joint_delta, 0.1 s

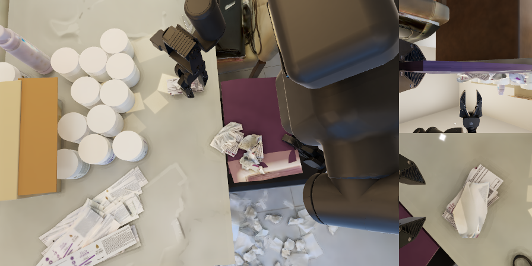R joints -62 -59 93 -144 -164 -43 -74, 234 -128 103, -13 12 -98, -74 -68 1, 51. L joints 53 12 -25 -59 72 -14 -83, -88 60 -11, 78 -62 0, 0 0 100, 10. Camera 249 165 880, -1 -17 -99, -100 7 0

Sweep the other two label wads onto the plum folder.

R489453486518488530503501 L500500500500500500500490
